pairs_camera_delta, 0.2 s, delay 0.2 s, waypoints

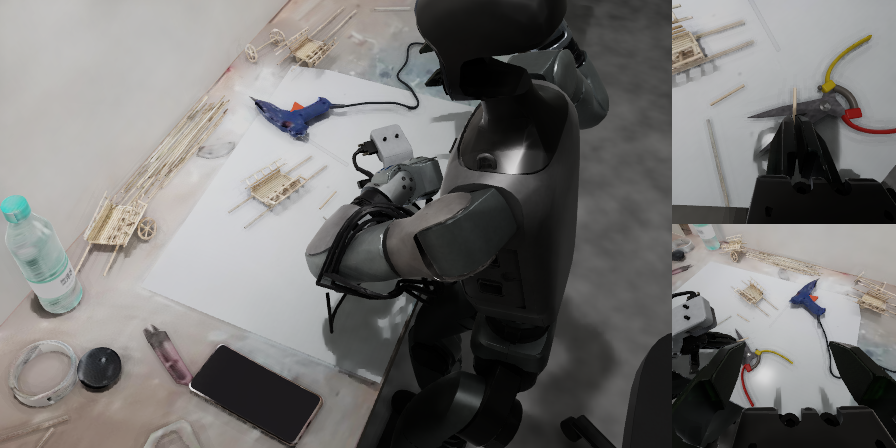R 149 -254 1097, -82 39 42, 0 -74 68, 82. L 77 -57 1124, -25 3 97, 93 -27 25, 2. Camera 847, 1 -65 -76

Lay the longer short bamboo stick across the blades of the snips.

R: position x=+0 y=+0 z=+0 | L: position x=-1 y=+4 z=+7 rotation rx=-0.1 ry=-2.1 rz=-2.4 grip=-2
